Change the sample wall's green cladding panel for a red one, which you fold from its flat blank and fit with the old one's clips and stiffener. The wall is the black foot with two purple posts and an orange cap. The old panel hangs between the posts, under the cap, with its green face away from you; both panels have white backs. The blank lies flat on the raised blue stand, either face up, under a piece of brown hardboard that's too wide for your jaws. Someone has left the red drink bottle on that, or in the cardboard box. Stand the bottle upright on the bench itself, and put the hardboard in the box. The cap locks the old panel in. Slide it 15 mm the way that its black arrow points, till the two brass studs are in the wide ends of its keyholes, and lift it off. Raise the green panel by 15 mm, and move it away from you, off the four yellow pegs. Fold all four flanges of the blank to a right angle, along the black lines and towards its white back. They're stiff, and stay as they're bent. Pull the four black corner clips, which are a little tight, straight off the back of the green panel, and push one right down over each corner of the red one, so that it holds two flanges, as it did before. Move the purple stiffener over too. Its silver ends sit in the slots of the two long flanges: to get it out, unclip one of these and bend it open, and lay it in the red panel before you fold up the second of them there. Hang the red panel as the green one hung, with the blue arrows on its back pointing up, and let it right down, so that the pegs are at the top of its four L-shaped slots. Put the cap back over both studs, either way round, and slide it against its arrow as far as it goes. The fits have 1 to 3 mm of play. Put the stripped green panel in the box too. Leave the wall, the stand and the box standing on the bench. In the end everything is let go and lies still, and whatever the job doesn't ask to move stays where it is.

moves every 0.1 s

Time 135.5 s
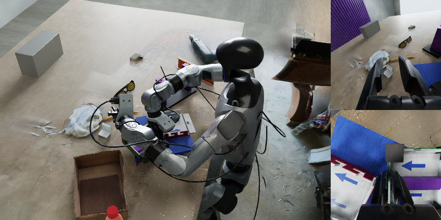C542 R495740479519594474423498436005e523691519 L452709492463522590592525532024e508708423

R497498495497502500496
R498498495497502500496
R498497494497502500496
R498497495497502500496
R498497495497502500496
R498497495497502500496
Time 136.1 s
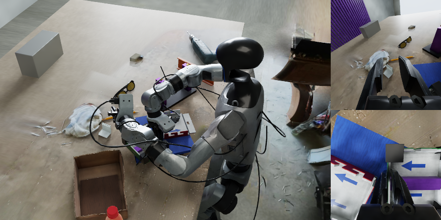C542 R495740479519594474423498437005e523691519 L452709492463522590592525532024e508708423

R498497495497502500496
R497497495497502500496
R497497495497502500496
R497497495497502500496
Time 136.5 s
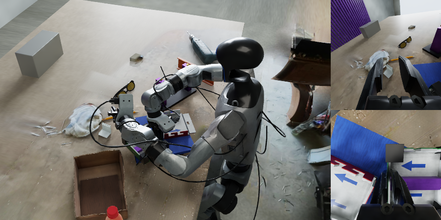C542 R495740479519594473423498437005e523691519 L452709492463522590592525532024e508708423

R498497495496502500496
R498497495496502500496
R498497496497501500496
R498497496497502500496
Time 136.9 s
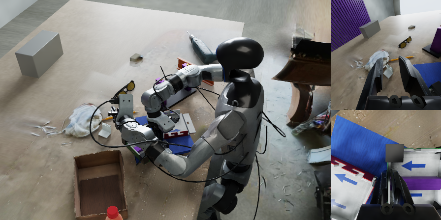C542 R495740479519594473423498437005e523691518 L452709492463522590592525532024e508708423

R498497496497502500516
R498497496497502500516
R498497496497501500512
R498498496497501500500
